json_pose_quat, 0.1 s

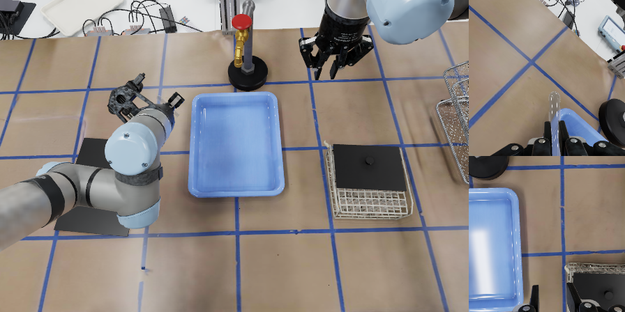R 590 -199 294, 0 0 -100, 0 -100 0, 30. L 603 163 163, 72 1 -70, 48 -74 48, 10. Camera 176 -17 806, 41 2 -91, -2 -100 -3
{"right": {"position": [0.590, -0.199, 0.294], "rotation": [0.001, -1.000, 0.000, 0.000], "gripper": 0.030}, "left": {"position": [0.603, 0.163, 0.163], "rotation": [0.136, 0.858, 0.336, 0.365], "gripper": 0.010}}

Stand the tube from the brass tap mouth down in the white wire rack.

{"right": {"position": [0.610, -0.184, 0.303]}, "left": {"position": [0.623, 0.069, 0.168], "rotation": [0.116, 0.829, 0.198, 0.510], "gripper": 0.000}}
